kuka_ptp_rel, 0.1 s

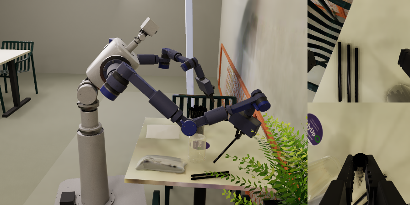R joints 5 69 83 -62 44 116 -30, 744 -358 166, -10 37 -92, 57 -74 -36, 9. L joints -42 79 2 -84 -62 83 -84, 746 167 193, 42 6 -91, 16 -99 1, 82. Base. Camera 127 -1830 912, 11 93 -34, 99 -12 0

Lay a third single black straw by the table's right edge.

R: PTP_REL {A1 -0.89, A2 0.03, A3 0.26, A4 -1.38, A5 -0.50, A6 -0.01, A7 1.23}
R: GRIP(7.8)
L: GRIP(82.0)
